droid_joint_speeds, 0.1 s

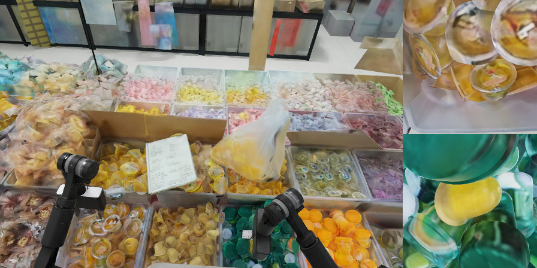R joints -65 82 55 -107 16 114 -45, 434 -175 65, 18 0 -98, 98 -10 18, 80. L joints -111 -90 104 -109 -6 130 -15, 483 430 114, 0 1 -100, -3 -100 -1, 80. Camera -20 24 1006, 73 2 -68, 5 -100 3

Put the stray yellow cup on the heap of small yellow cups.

[-0.06, -0.03, -0.01, 0.07, -0.02, -0.15, -0.03, 0.07, 0.00, 0.00, 0.00, 0.00, 0.00, 0.00, 0.00, 0.00]
